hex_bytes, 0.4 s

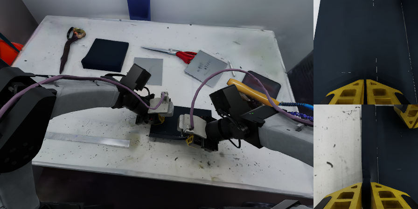R 105 549 175, -57 82 7, 12 0 99, 9. L 15 585 261, 66 75 -10, -13 -1 -99, 3. Camera 600, 0 88 48, 100 0 0

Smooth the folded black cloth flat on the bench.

7FD800804800800800FFF80C80480B800800800F82
